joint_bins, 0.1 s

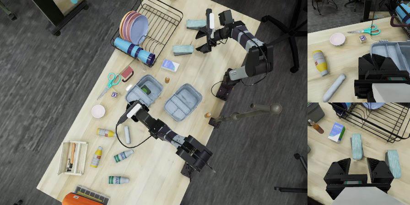R joints -49 79 47 -42 -43 -69, 273 -367 102, 65 29 -70, 44 -90 3, 60. L joints -12 97 44 22 5 2, 459 133 93, 82 -26 -51, -30 -96 1, 4. Camera 239 257 1244, 9 -16 -98, -90 -45 -1

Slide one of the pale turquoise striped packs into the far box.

128 127 127 129 128 129 164 128 128 128 128 128 128 0
